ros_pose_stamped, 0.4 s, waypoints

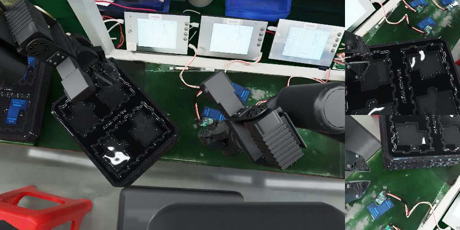R 276 -24 176, 16 30 -94, 68 -73 -12, 17. L 384 227 184, 1 -36 -93, -59 75 -30, 17. Camera 148 54 844, 23 2 -97, 8 -100 0
right_pose: {position: {x: 0.2763, y: -0.0235, z: 0.1759}, orientation: {x: -0.920, y: -0.350, z: -0.131, w: 0.114}}
right_gripper: {position: 0.0167}
left_pose: {position: {x: 0.3844, y: 0.2267, z: 0.1838}, orientation: {x: 0.305, y: -0.935, z: 0.175, w: 0.052}}
left_gripper: {position: 0.0168}

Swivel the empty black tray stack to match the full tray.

right_pose: {position: {x: 0.2605, y: -0.0004, z: 0.1731}, orientation: {x: -0.916, y: -0.369, z: -0.101, w: 0.116}}
right_gripper: {position: 0.0161}
left_pose: {position: {x: 0.3953, y: 0.2171, z: 0.1827}, orientation: {x: 0.168, y: -0.979, z: 0.109, w: 0.041}}
left_gripper: {position: 0.0163}
